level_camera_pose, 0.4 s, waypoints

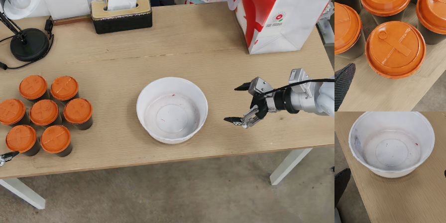R 174 789 419, -71 65 28, 37 0 93, 97. L -472 882 340, 39 77 50, 80 -1 -60, 97. Camera 1004, 0 89 45, 100 0 0
R543697355429565528537500593097 L382720335539577550580499440097

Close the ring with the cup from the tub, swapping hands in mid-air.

R543697355429565528537500593098 L378705331539576551580500440098
